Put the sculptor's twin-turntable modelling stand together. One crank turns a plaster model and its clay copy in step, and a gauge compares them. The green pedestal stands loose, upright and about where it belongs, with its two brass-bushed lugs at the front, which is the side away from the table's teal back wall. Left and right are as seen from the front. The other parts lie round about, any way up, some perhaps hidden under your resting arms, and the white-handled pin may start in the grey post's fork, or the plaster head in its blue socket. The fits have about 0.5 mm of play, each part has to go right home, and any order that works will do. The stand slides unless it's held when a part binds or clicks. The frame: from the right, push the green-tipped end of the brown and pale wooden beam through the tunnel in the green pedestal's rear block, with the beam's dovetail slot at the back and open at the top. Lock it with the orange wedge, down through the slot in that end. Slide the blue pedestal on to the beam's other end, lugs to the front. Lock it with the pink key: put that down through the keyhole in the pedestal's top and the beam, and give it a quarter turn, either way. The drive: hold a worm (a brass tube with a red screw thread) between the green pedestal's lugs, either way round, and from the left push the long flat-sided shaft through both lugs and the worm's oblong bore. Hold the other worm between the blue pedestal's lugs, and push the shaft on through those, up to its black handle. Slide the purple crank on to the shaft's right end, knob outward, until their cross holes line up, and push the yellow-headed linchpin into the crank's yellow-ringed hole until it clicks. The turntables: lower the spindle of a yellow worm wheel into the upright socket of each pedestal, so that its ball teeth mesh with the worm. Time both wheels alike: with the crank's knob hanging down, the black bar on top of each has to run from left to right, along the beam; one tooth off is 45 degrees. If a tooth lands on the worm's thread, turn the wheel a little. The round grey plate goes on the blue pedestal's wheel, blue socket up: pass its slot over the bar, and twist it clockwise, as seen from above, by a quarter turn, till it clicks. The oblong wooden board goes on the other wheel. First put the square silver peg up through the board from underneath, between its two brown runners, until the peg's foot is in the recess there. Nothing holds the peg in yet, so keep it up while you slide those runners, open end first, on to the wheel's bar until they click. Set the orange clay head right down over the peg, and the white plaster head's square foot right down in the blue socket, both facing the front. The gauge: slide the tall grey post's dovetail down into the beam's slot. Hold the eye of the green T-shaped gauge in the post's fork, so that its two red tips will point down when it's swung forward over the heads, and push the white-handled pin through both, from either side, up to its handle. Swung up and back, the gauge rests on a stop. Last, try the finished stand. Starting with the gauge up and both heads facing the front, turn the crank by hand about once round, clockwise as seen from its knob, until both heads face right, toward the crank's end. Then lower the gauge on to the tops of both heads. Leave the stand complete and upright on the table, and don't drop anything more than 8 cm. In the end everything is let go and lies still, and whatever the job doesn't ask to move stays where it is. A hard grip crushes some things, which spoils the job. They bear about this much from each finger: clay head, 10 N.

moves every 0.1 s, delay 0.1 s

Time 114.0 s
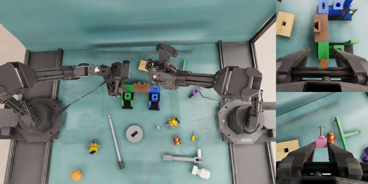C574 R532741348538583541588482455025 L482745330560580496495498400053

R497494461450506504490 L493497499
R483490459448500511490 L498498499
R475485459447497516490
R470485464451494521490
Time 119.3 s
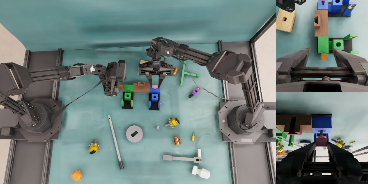C574 R515744325499578437600499497025 L480744330560580496495498400053

R501514501
R501513501
R500508500
R500505500
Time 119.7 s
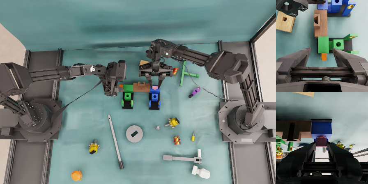C574 R515747325499578438600499498025 L480744330560580496495498400053

R500505500
R500505500
R500505500
R500505500
R500505500
R500505500
R500505500
R500505500
R500505500
R500505500
R500505500
R500505500
R500503500500510499490
R500502500500519500490
R500502500501529500490
R499502500501534499490
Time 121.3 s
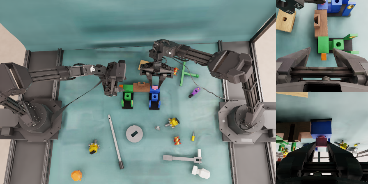C574 R514747325490578438599499484025 L480744330560580496495498400053

R500502501501537499490
R500503501501537499490
R500502501501537499490
R501503501500537499490
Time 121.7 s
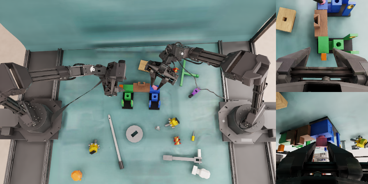C574 R514747325463578451579499439025 L480744330560580496495498400053

R501503501500537500490
R501502501500538500490
R502503501500537499490
R502503501500537498490
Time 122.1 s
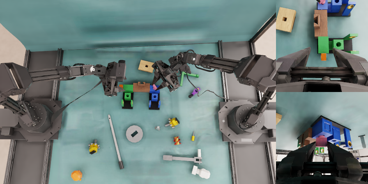C574 R513747325446578469549499413025 L480744330560580496495498400053

R502503501500536498490
R502503500501534499490
R502503500501528499490
R503503500500522499490
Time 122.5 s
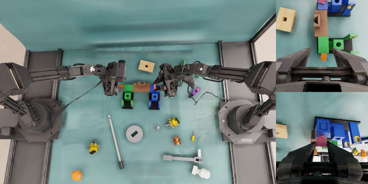C574 R513747326438578494509499400025 L480744330560580496495498400053

R503503500500513499490
R502503499500505499490
R502503500
R502503499
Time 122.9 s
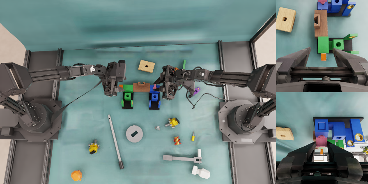C574 R513747326438578503495500400025 L480744330560580496495498400053

R502502499
R502502499
R502503499
R502502499
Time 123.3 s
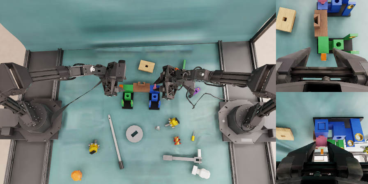C574 R513747326438578503494499400025 L480744330560580496495498400053

R501502500
R501502499
R501502500
R501502500
R501502500
R501502500
hold
R500501500500500500518 L497491489499500500482
R500501500500500500518 L494481478499501500482
R500500500500500500514 L493474458500506502489
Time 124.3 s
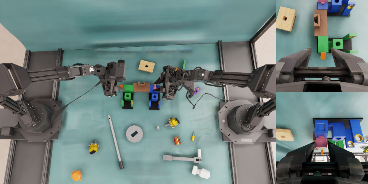C574 R514748325439579503494499400034 L479743329560580496496498400042

R497496501 L493474442501512505500
R500491501 L498489429502523511500
R502486501 L501505425504531517500
R505479501 L502518426507537522500
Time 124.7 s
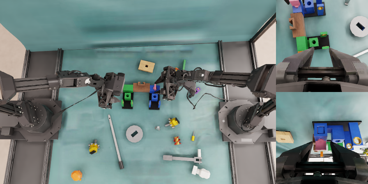C574 R515749325439579503494499400042 L476736309551585487479497402036

R506476501 L502525428509540525500
R506476496502492499500 L495530432515542529500
R505477491504484496500 L491530436519543531500
R507479488508473490500 L489526442526542530500
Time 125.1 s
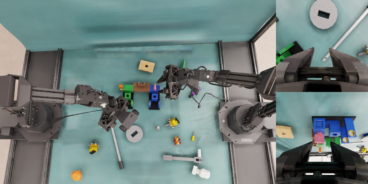C574 R518742323442581498502499400042 L473746282507599484432494427036

R510480489512466486500 L489522449531540527500
R518484500515465479500 L492514458533534521500
R524488509519467475500 L496508465532530516500
R529496525523471472500 L499502474527522509500
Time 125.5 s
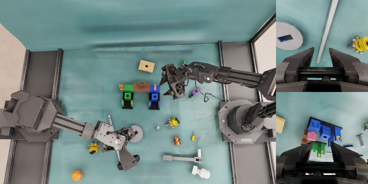C574 R524739321461592492537507407042 L469752267482596519410491457036

R531505536525473470500 L501499480522516505500
R529517545526474469500 L503499489514509502500
R526523550527474469500 L503499495507504500500
R518522547525476473500 L504499500
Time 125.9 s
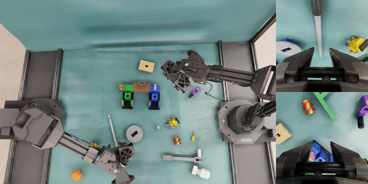C574 R537745335503599516571509430042 L468752261481588544404493474036

R511518543523477476500 L504499500
R504512534518481482500 L503499500
R500507528514484486500 L503499500
R497501517509490493500 L502499499
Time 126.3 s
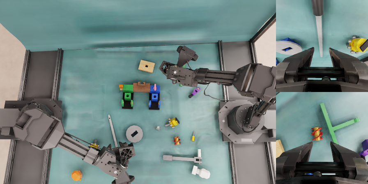C574 R542752346520591537586502448042 L469752261482587545404493474036

R496497509505495498500
R495495504503498500500
R495496502
R495495501
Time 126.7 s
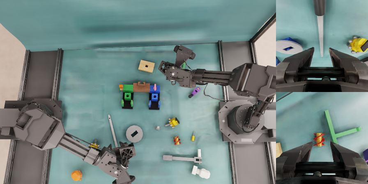C574 R542752349522588542588500453042 L469752261482587545404494473036

R495495501
R495496501
R497497501
R498498501
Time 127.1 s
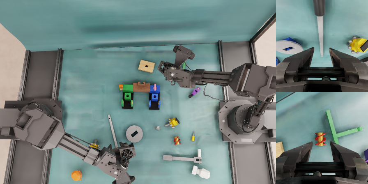C574 R541752349522588543589501454042 L469752261482587545404494473036

hold
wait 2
R499501501497500494500 L499509503501499497500
R498503501493500487500 L498518507502498493500
R499508501491500482500 L496523509502498494500
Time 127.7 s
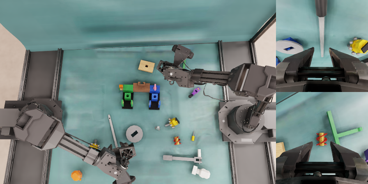C574 R540751349527587541589494454042 L470754261485588546404499472036

R500511501490500481500 L495522509502499497500
R504517503493501488500 L495515507501500500485
R509521505497501494500 L496508505501500501485
R508516504 L496504504501500501491
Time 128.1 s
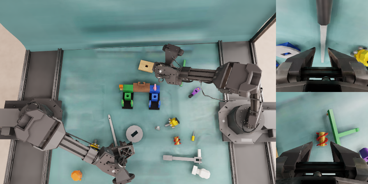C574 R540755349540585535587477456042 L469759263488588546404502471026

R507508504 L496503504
R507504501 L496503504
R506503501 L496503504
R506503501 L497502503
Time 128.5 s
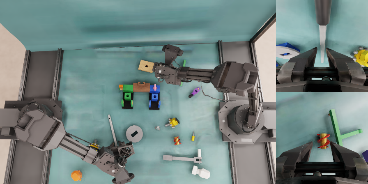C574 R540757350540585535587477457042 L469759263488588547404502472021

R506503501 L498501502500499501479
R505502501 L500500502500500501479
R504502500 L500500501500500500490
R502501499 L500500501500500500490
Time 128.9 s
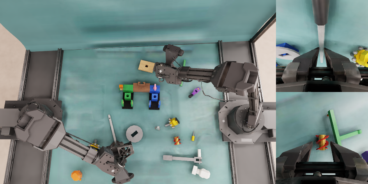C574 R541758350541585534586476456042 L468759263488587547404502472011

L500501501500500500490
R500500500500500501468 L499488501
R500500500500500501468 L499476501
R500500500500500500480 L500476500
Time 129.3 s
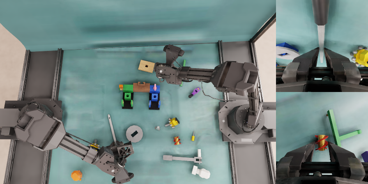C574 R542758350541585534586475456030 L468759264487587548404501471011

R500486500500500500481 L503472499
R499474500500500501481 L504468498
R498472500 L506473497498500497490
R497476501 L507481496498500497490
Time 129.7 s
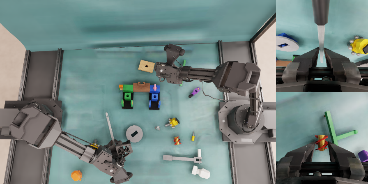C574 R543755350542584533586474456029 L467752265485586549404500471011

R495482502 L506489497498500497490
R495483502 L506490497498501497490
R495484503 L506491497498501497490
R495483503 L506491497498501497490
